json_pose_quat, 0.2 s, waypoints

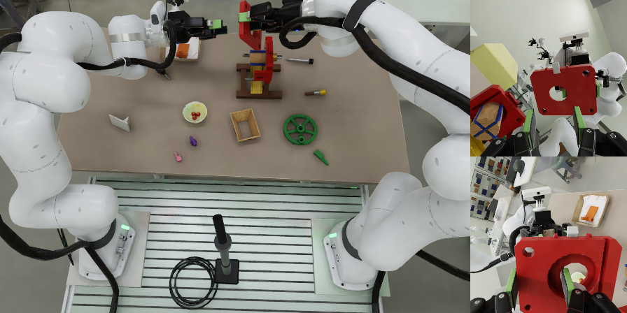R 509 -30 333, 20 89 -41, 31 -45 -84, 57. L 547 44 269, -8 -96 26, -41 27 87, 53. Camera -204 -17 1076, 38 0 -92, 4 -100 1
{"right": {"position": [0.509, -0.030, 0.333], "rotation": [0.517, -0.836, -0.080, -0.168], "gripper": 0.057}, "left": {"position": [0.547, 0.044, 0.269], "rotation": [0.780, 0.589, -0.159, 0.143], "gripper": 0.053}}

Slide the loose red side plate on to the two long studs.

{"right": {"position": [0.513, -0.004, 0.343], "rotation": [0.560, -0.802, -0.104, -0.181], "gripper": 0.016}, "left": {"rotation": [0.780, 0.588, -0.159, 0.142]}}
